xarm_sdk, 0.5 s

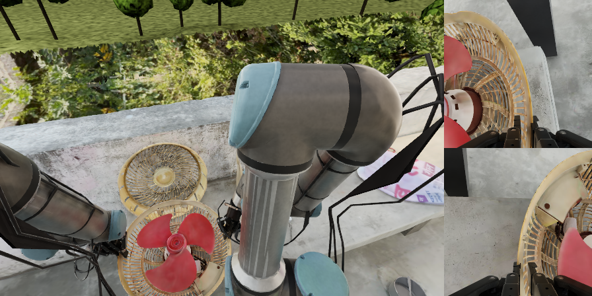R 288 -118 134, -13 33 -93, 1 94 33, 13. L 296 262 151, -21 -34 -92, 2 94 -35, 14. Camera -121 -1 937, 74 -17 -65, -23 -97 0
right.set_servo_cartesian([288.0, -117.6, 133.8, 160.4, -7.4, -178.2])
right.set_gripper_position(127)
left.set_servo_cartesian([296.0, 262.1, 151.0, -159.3, -10.8, 175.0])
left.set_gripper_position(132)

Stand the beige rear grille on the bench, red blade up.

right.set_servo_cartesian([291.0, -118.9, 142.6, 161.8, -8.2, -178.4])
right.set_gripper_position(4)
left.set_servo_cartesian([299.1, 260.7, 149.3, -158.0, -11.5, 174.7])
left.set_gripper_position(4)
